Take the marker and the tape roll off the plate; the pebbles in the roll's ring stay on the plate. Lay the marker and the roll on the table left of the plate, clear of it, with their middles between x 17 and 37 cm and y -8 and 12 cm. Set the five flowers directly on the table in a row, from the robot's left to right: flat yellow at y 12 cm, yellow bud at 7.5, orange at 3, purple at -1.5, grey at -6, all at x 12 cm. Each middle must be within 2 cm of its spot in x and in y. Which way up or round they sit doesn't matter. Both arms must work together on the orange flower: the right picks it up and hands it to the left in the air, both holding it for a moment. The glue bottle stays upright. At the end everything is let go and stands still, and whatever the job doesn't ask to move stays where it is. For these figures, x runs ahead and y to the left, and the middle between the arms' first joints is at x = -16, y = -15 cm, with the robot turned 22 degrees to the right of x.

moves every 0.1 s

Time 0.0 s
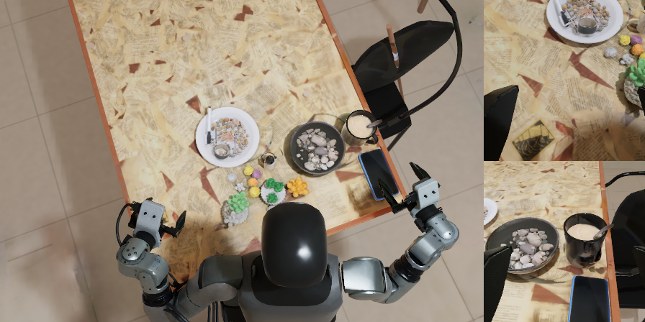C575 R592777319457527586590503544082e586787252 L458782300533559574592497461082e459780239

L503505510499499500460
L507510521499499500460
L513521540495494502460
L518530553491491503476
L521536561487488504488
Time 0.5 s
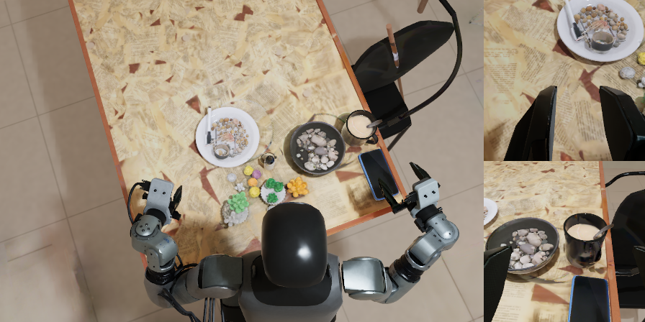C575 R592777319457527586590503544082e586787252 L460788316524561575595499470028e457783252

L525542560483488502500e489488555
L532540560483489500500
L535540566484488499500
L532544563483488501500
L524546557483488504500
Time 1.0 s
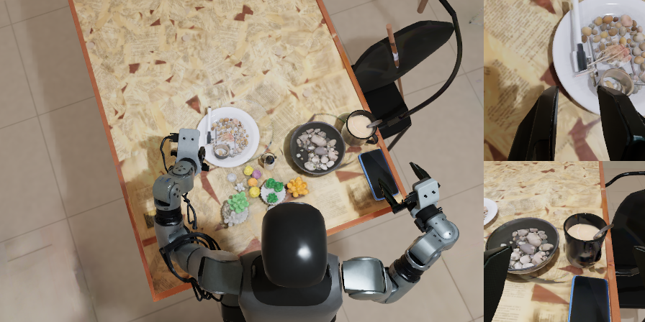C575 R592777319457527586590503544082e586787252 L473804344513576564599494487026e462781279

L516538555487488506500e526483549
L512532551490490506500e525476543
L507523537495493504500
L505515527498497503500
L503505516
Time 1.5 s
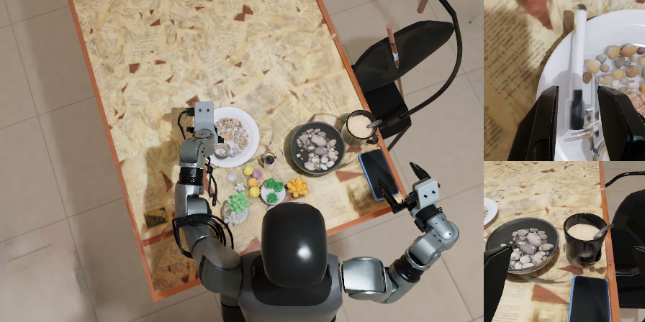C575 R592777319457527586590503544082e586787252 L477817360501584554600499499026e471775294

L503497511
L503492507503501500500
L504490508504501499500
L504490507503501499500
L504490507503501499500
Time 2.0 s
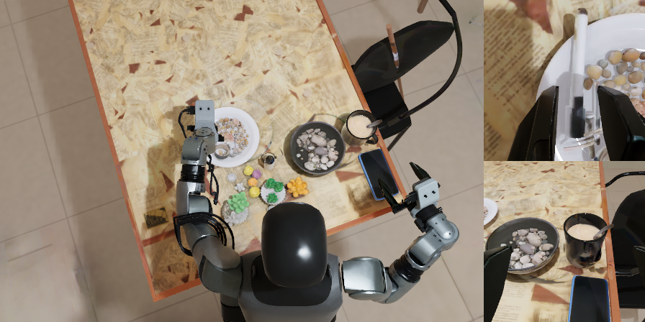C575 R592777319457527586590503544082e586787252 L477818361501584554600500499026e472774295

L503492505
L502495503
L501497502
L501497502
hold
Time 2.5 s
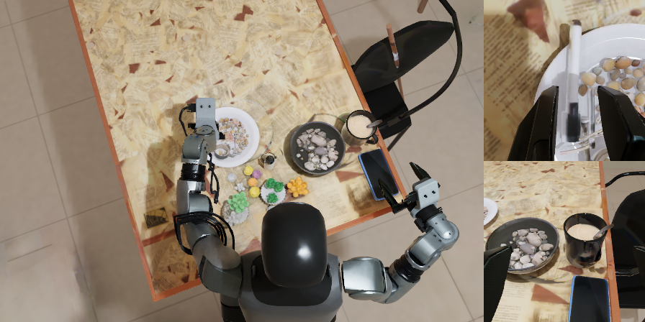C575 R592777319457527586590503544082e586787252 L478816362502583555600499498026e472773296

hold
hold
hold
L499509501
L499517503
L499522504
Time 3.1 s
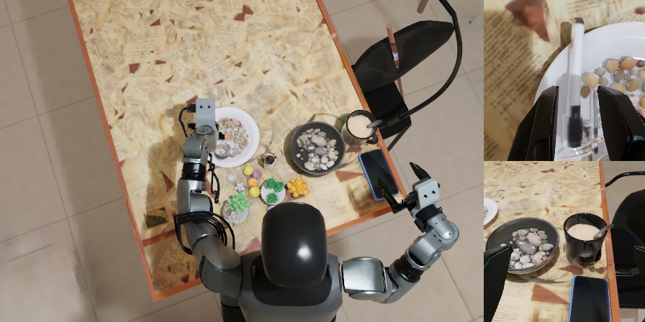C575 R592777319457527586590503544082e586787252 L477819363502584555600499498026e473773296

L500525503
L499519502
L499515500
L500507500
L501504500
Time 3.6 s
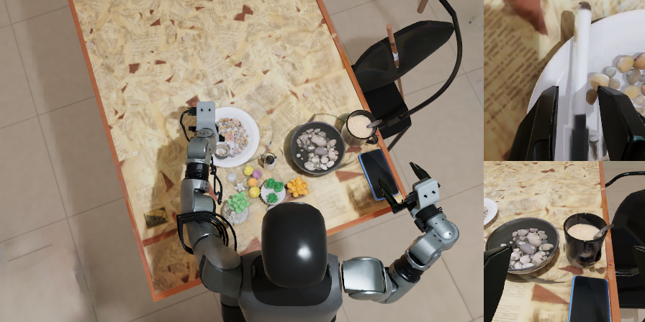C575 R592777319457527586590503544082e586787252 L477825363501583555600499499026e474774296

L501502500500500501475
L501502500500500501475
L501501500501500500487
L500501500501500500491
L501501500500500500491
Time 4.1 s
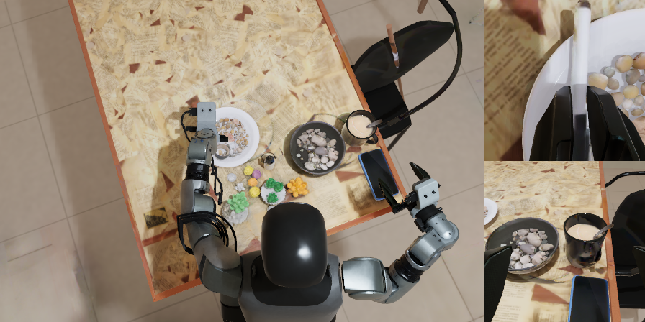C575 R592777319457527586590503544082e586787252 L477825363501583556600500498010e475775296

L500501500500500500491
L500492498
L500484496
L501478495
L503476496
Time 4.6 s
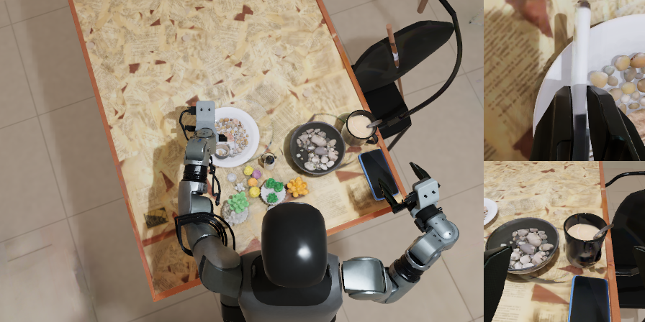C575 R592777319457527586590503544082e586787252 L476821363500583556600501499010e473775295

L503484497
L502492498
L502498500
hold
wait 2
L501499500
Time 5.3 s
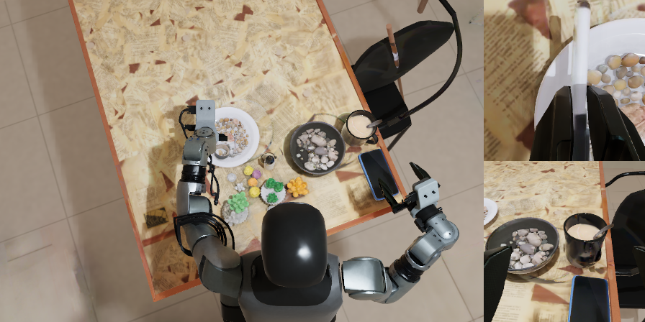C575 R592777319457527586590503544082e586787252 L477818362500583556600501498010e472774295

hold
hold
hold
hold
L490500496498500500491
L480500491497500500491
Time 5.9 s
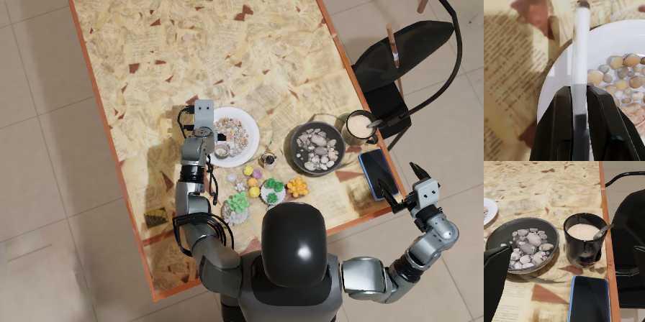C575 R592777319457527586590503544082e586787252 L475817362501583555600500499010e471774295

L462506483493500500491
L454511477490500499491
L458522479490500500491
L470531484492500501491
L485528493496500501491
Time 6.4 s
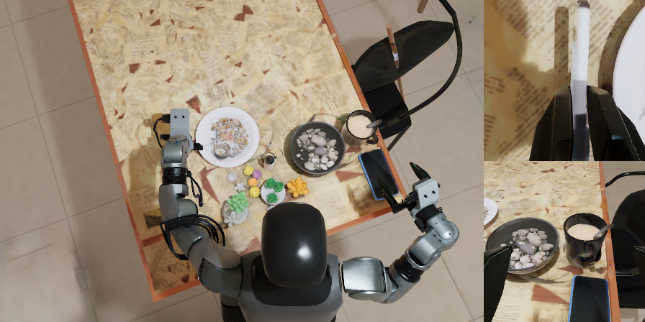C575 R592777319457527586590503544082e586787252 L461823355503588547600497499011e465770292

L489522496
L496512499
L496506499
L497502499
L498501499
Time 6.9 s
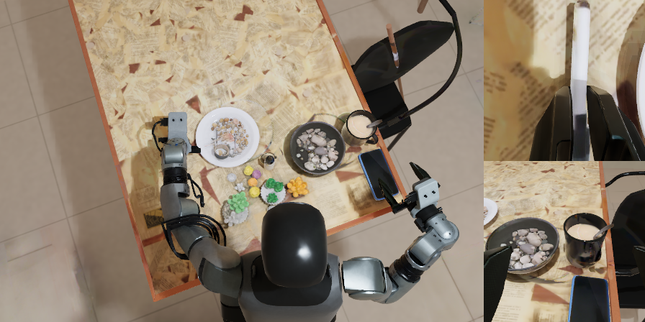C575 R592777319457527586590503544082e586787252 L459828354502589545600498500011e466771293

L498502499
L498502499
L497502498
L498501499
hold
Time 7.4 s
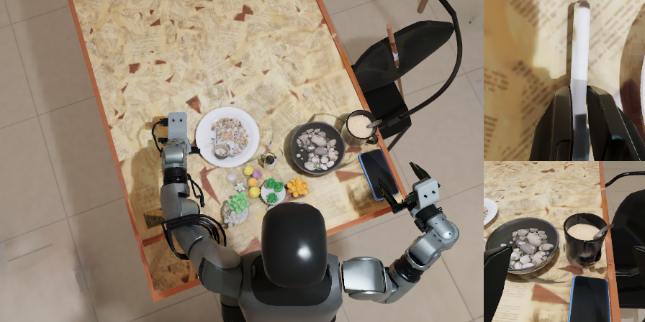C575 R592777319457527586590503544082e586787252 L459828353501589545600499500011e466771293

hold
hold
hold
L501490500500500500518
L501481500500501500518
L519468494497508500515
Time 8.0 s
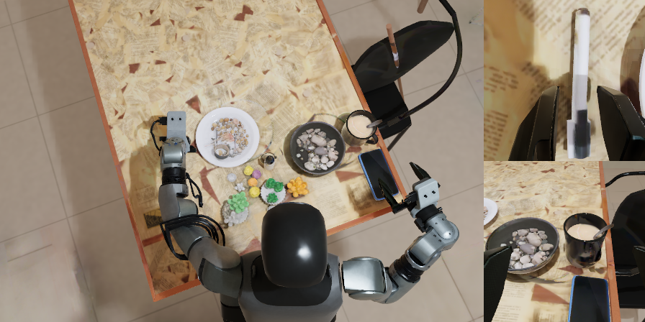C575 R592777319457527586590503544082e586787252 L458824353500590545600501498026e465770293

L537461489494515499500
L556463484492522500529
L563471480490524500528
L559484479491521500517
L552491480493517500500
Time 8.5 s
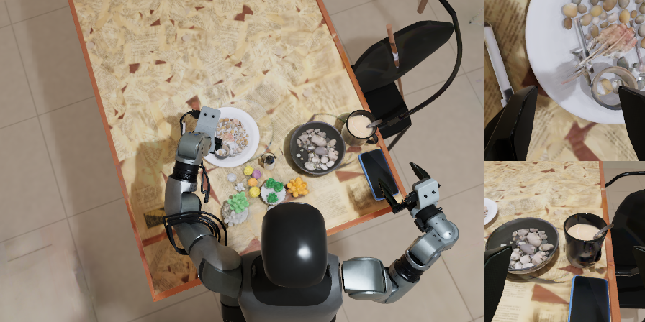C575 R592777319457527586590503544082e586787252 L478812348510593534596500471055e467768295

L533501486496509500500
L521507492498505498500
L511507496e499500499
L505503499e497497499
L504500499
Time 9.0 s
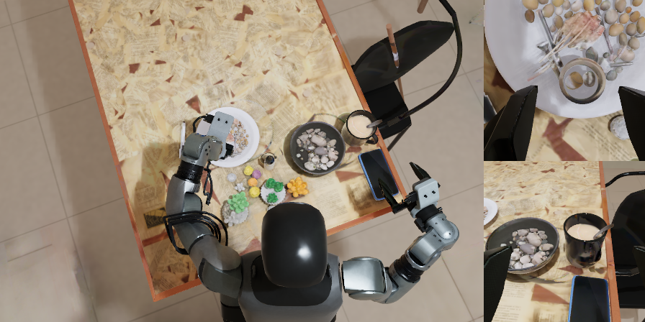C575 R592777319457527586590503544082e586787252 L486814345512595530593500464056e467768296

L505499500
L504498501
L503498500
L503499500
L502499500
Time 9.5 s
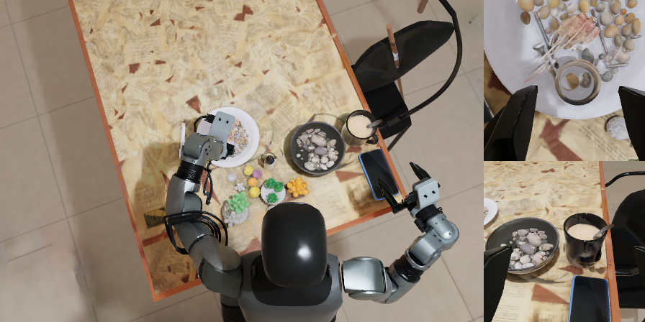C575 R592777319457527586590503544082e586787252 L487814345513595530593499464056e467768296

hold
hold
L501505500
L501511500499501500500
L500519499
L497525499498501503500
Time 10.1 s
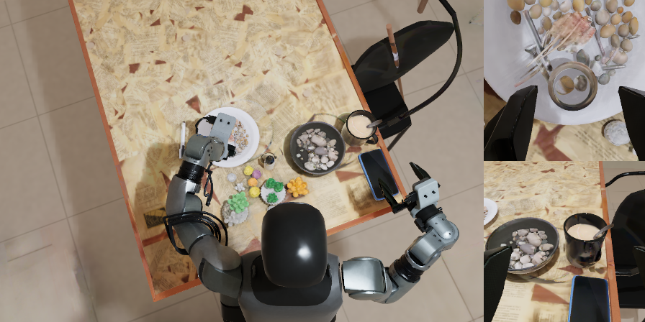C575 R592777319457527586590503544082e586787252 L488817345514594529593497463056e467768296

L497523500
L497520501
L496514500
L497511500e497498499
L496506500e496497499
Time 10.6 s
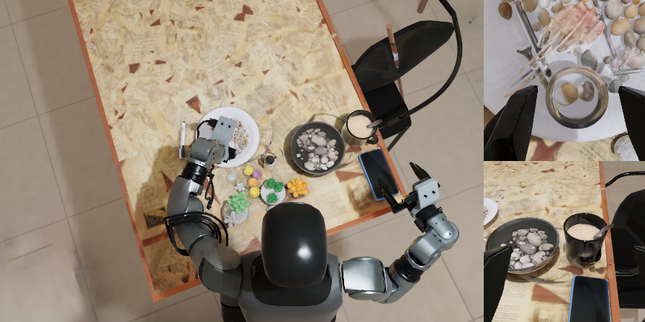C575 R592777319457527586590503544082e586787252 L487824345513595529593499462056e468770295

L498504499
L499502499500500500460
L499502499500499500460
L498501499500499500460
L499501499500500500462
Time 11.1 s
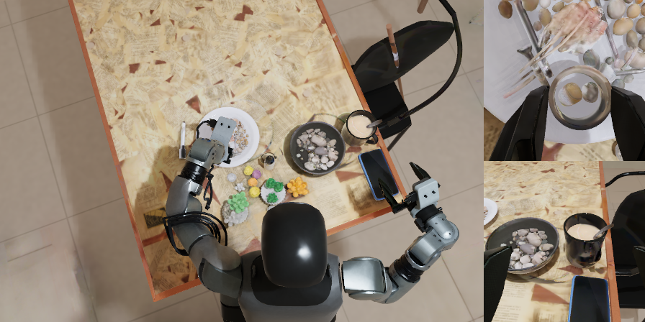C575 R592777319457527586590503544082e586787252 L487824345513595529593499463040e468769295

L499501499500500501462
L499501499500500501462
L499493501
L501484503
L502477506
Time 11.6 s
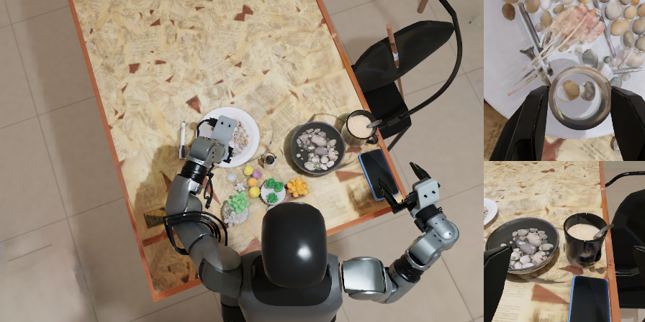C575 R592777319457527586590503544082e586787252 L487821345512595529593499462040e468768296

L502475507
L501485503
L501493501
L500498501
L500498502
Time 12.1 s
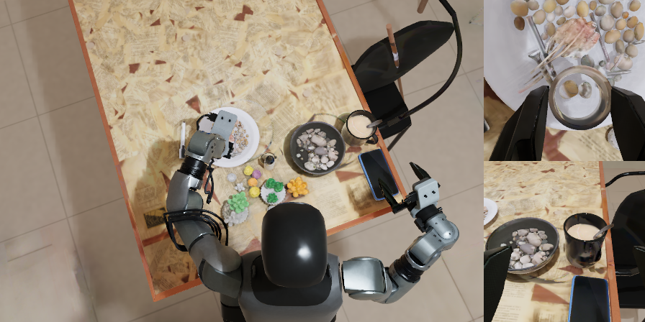C575 R592777319457527586590503544082e586787252 L488817346512595528593499463040e468766297

L501498502
L501498502
L500498501
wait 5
L493498495501500499490
L486496490503500498490
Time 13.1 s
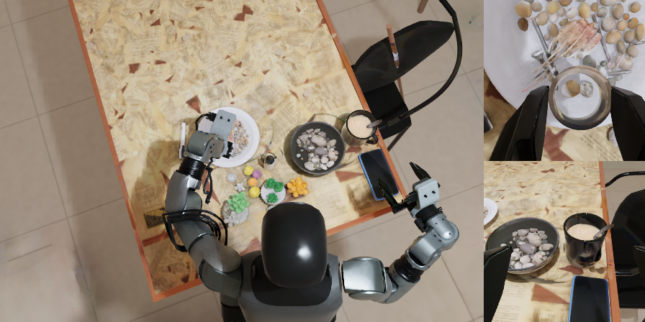C575 R592777319457527586590503544082e586787252 L486816346512595530593499463040e466766295

L470494479509500496490
L462491471514501494490
L463497473518502493490
L475503481520503491490
L488514494517503493490
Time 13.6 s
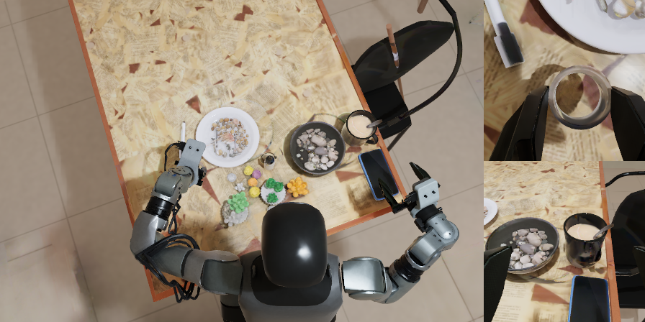C575 R592777319457527586590503544082e586787252 L469820331519588543593497464040e450767274

L492517505515501496490
L499515509510501498490
L495516503504500500490
L495510500
L494507498
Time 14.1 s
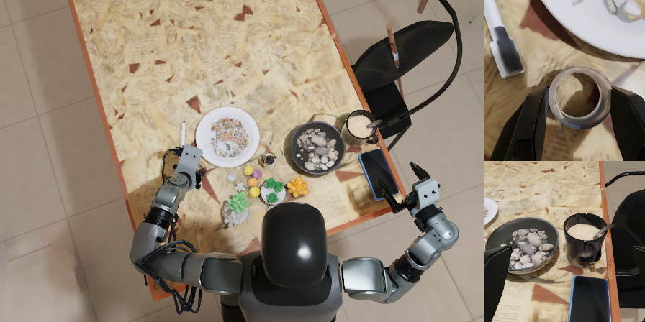C575 R592777319457527586590503544082e586787252 L469825334523582552593498463040e449770269

L495504498
L496503498
L496503498
L496503498
L496503498
L498502498
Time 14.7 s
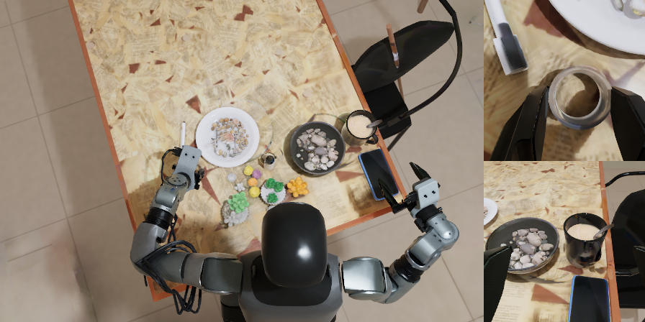C575 R592777319457527586590503544082e586787252 L469826333522582552593498463040e449770269

hold
hold
hold
L503492498499500501516
L507484498499499501516
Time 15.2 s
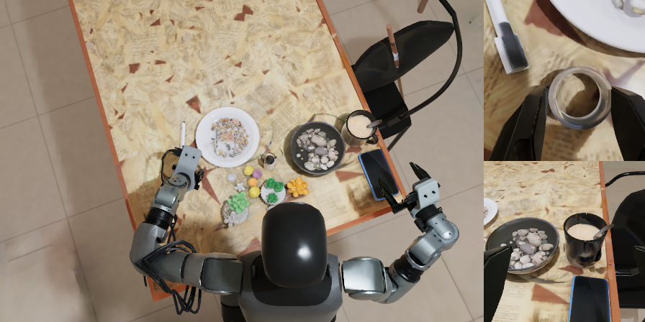C575 R592777319457527586590503544082e586787252 L468825333521583552593500463046e450770269

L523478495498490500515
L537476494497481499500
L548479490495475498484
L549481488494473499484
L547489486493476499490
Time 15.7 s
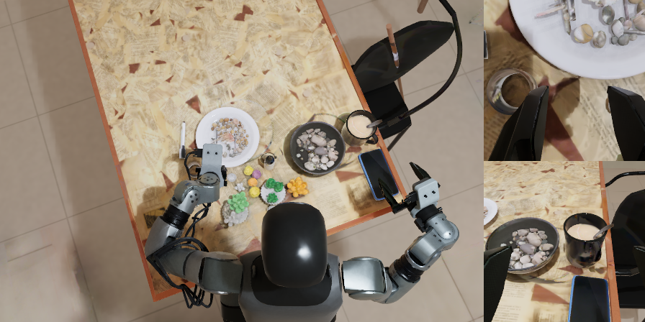C575 R592777319457527586590503544082e586787252 L484816331504585553600500494040e456778273

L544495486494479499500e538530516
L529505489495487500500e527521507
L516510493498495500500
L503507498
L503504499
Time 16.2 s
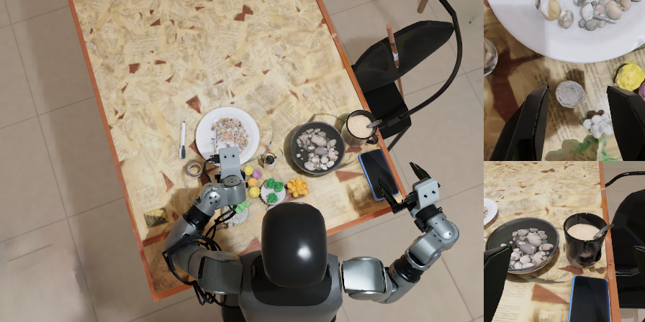C575 R592777319457527586590503544082e586787252 L493818328495587549600500509039e465786276

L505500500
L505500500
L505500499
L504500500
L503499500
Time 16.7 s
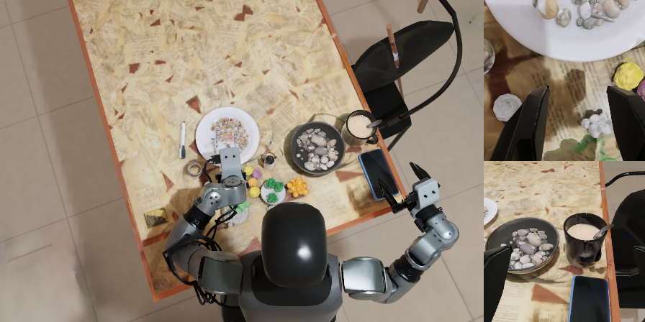C575 R592777319457527586590503544082e586787252 L493818328496587549600500509039e465786276

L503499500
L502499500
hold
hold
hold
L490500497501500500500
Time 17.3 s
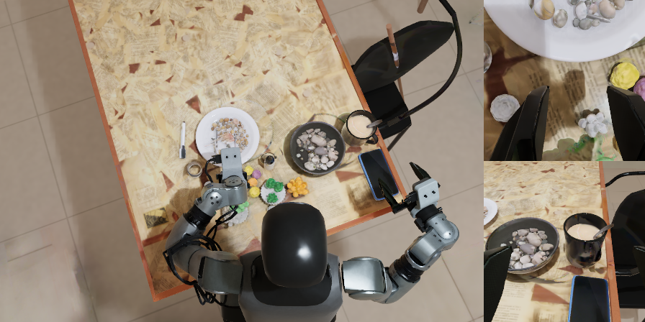C575 R592777319457527586590503544082e586787252 L494818328496587549600500508039e464785274

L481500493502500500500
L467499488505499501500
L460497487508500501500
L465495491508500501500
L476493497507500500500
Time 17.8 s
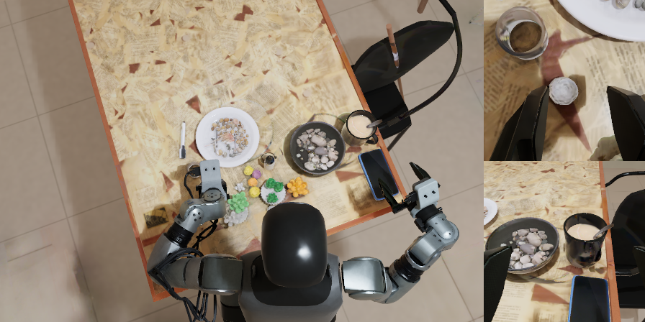C575 R592777319457527586590503544082e586787252 L480819322495584554600500509039e456782263

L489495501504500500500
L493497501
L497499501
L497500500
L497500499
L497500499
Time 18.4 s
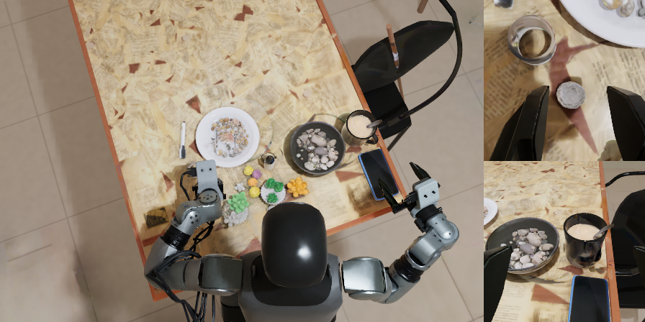C575 R592777319457527586590503544082e586787252 L478818322495583556600499509039e455781262

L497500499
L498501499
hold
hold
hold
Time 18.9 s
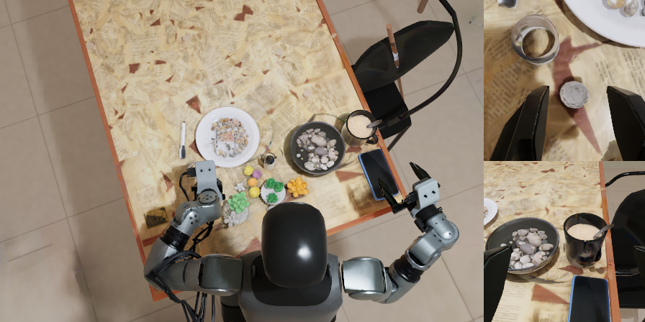C575 R592777319457527586590503544082e586787252 L478818322495583556600500509039e455780262

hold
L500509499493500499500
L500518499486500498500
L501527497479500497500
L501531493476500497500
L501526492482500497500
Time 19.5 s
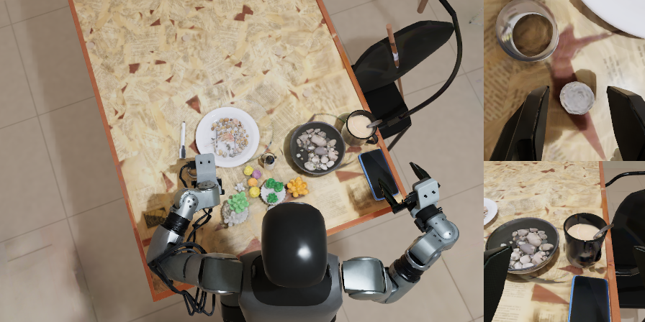C575 R592777319457527586590503544082e586787252 L477825322496592538600500509039e456780269

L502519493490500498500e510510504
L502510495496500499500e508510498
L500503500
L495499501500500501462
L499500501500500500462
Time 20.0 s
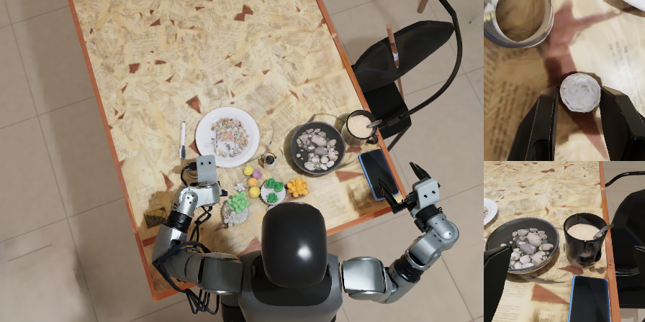C575 R592777319457527586590503544082e586787252 L478829320498595532600499509026e458783270

L500499501500500500475
L500500501500500500475
L501500501500500500475
L501495500503500500490
L501489500506500500490
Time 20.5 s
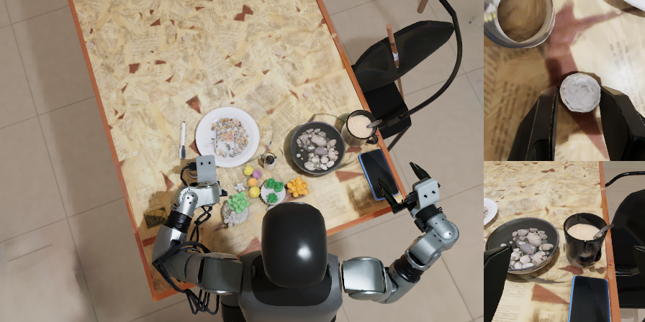C575 R592777319457527586590503544082e586787252 L478829320498594533600499508026e458783269

L501481501514500501490
L499475503521500502490
L499476504521500502490e502507475
L500477507518500502490e504506482
L499485506511499501490
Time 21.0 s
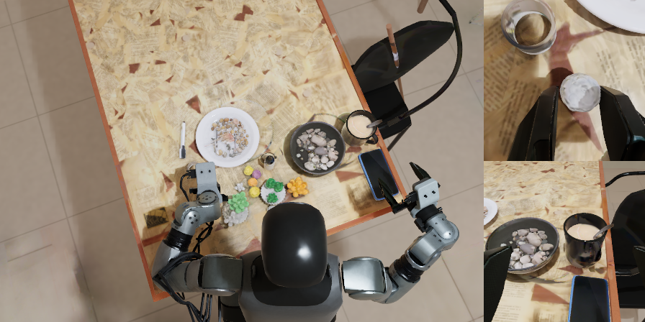C575 R592777319457527586590503544082e586787252 L478822320497585552600498509026e458784260

L498492503505500502490
L500497501
hold
hold
hold
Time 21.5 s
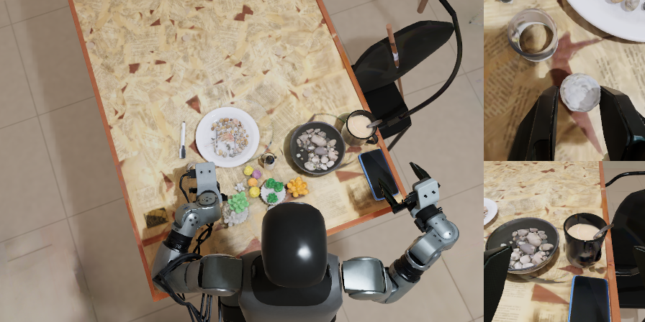C575 R592777319457527586590503544082e586787252 L478819321496583556600499508026e458784259

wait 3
L501502498499509500490
L503503496498518501490
L503504494496526502490
L503504494496528502490
L502505494496530502490
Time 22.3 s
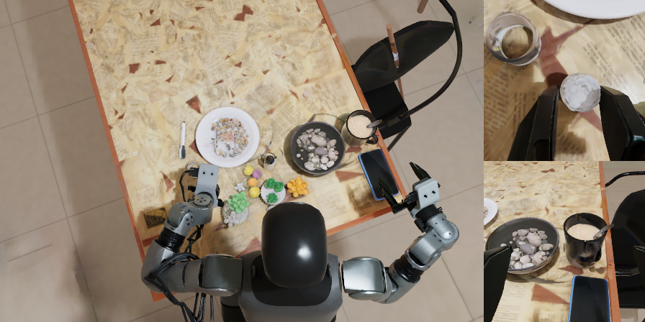C575 R592777319457527586590503544082e586787252 L480820320511584552598501478026e453778260

L503505495496530501490
L502506495496530502490
L501506495496530502490
L501506496496530502490
L501506496497530502490
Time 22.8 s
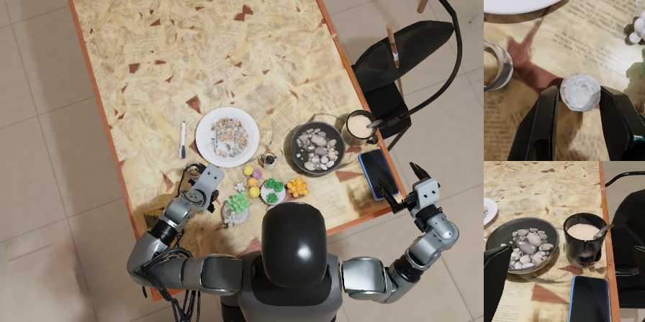C575 R592777319457527586590503544082e586787252 L481822318529587539580500440026e448769263

L501509496497528501490
L499512495497525502490
L498513498498516501490
L496514499499507502490
L497509500
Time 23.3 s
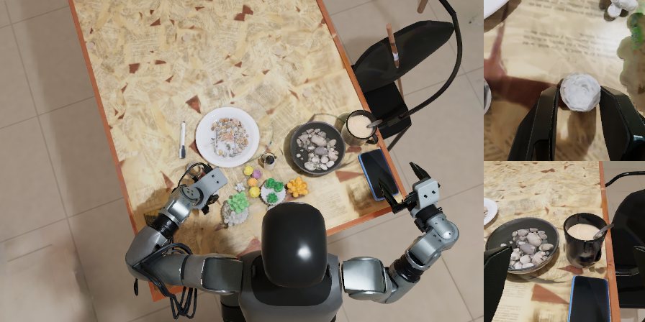C575 R592777319457527586590503544082e586787252 L483827316539589525558498418026e448767266

L497503502
L497499503
L497499503
L497499503
L497499503
L497499503
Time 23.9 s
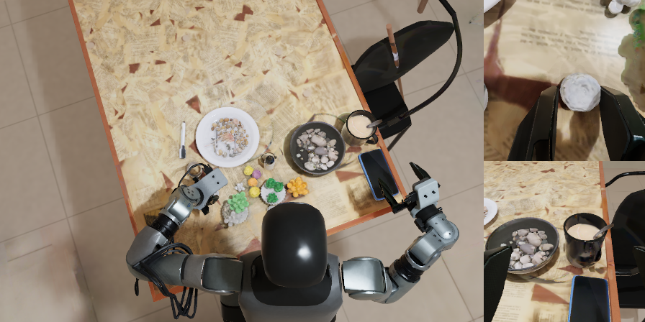C575 R592777319457527586590503544082e586787252 L482828316539589525558498418026e448767266

L498499502
L499499502
L499499501
hold
hold
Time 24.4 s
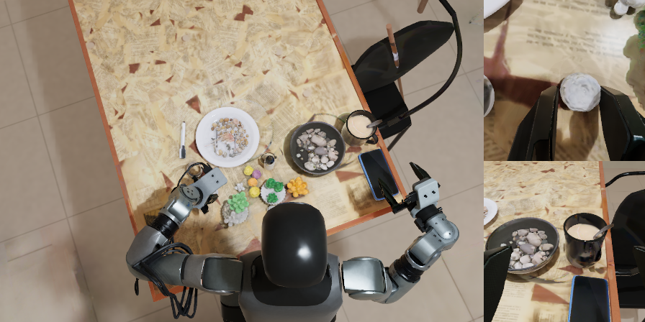C575 R592777319457527586590503544082e586787252 L482828316538589526558499418026e448766267

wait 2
L501489500500501500514
L502478501500502500513
L509475503500513500511
L516478505500523500500
L517486506500531502496
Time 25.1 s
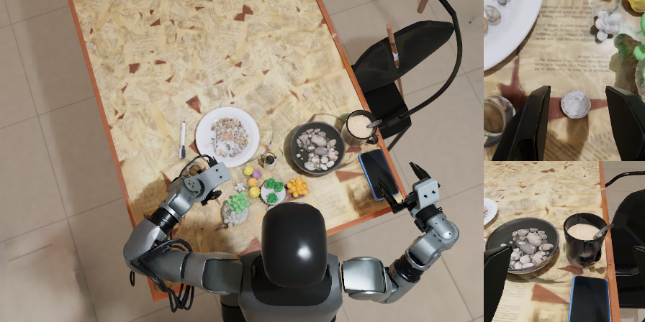C575 R592777319457527586590503544082e586787252 L486818319542588521542501409037e448763270

L515492505499532503500
L515497505499532504500
L516499505499532504500
L515500506500532504500
L516500508500532504500
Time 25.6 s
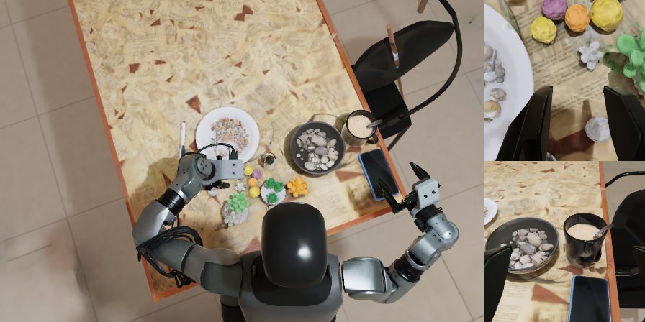C575 R592777319457527586590503544082e586787252 L494815323544590500494503400035e452764281

L516501508501532504500
L516501509501533504500
L515501509501533503500
L516500510501533503500
L517502512501531503500
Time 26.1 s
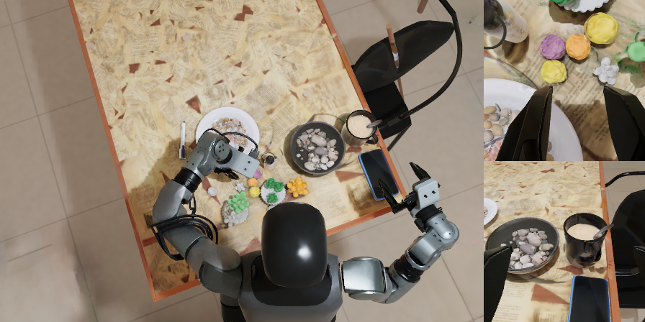C575 R592777319457527586590503544082e586787252 L503815327537591482448504415035e462766292

L519504513501529503500
L513510510500518503500
L506514507500508502500
L501509504
L503502503
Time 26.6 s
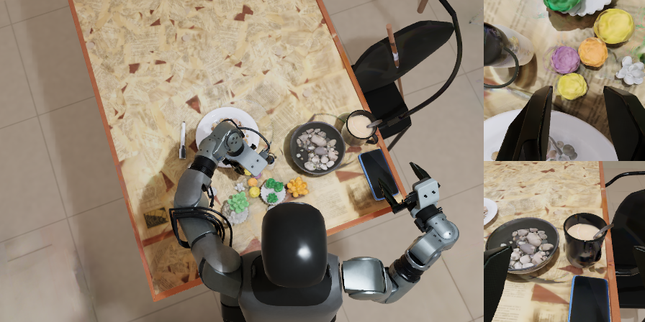C575 R592777319457527586590503544082e586787252 L507819329530592474432502427035e473767299

L503498503
L503497503
L503497503e501494503
L504497503
L503498501
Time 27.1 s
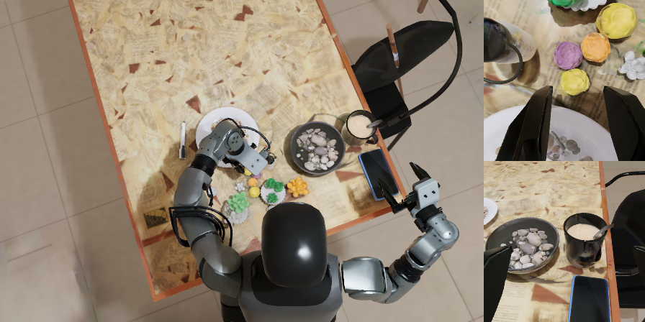C575 R592777319457527586590503544082e586787252 L506819330529593475431502428035e473766300

L503499500
L502499500
L502499500
L501499500
hold
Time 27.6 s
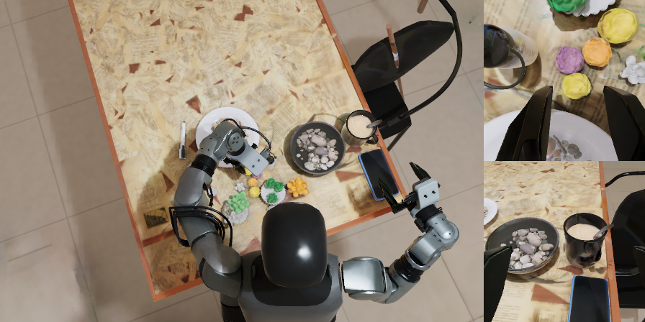C575 R592777319457527586590503544082e586787252 L507819330530592475431503428035e473766300

hold
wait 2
L500508501
L500517501
L499524501
L496527499
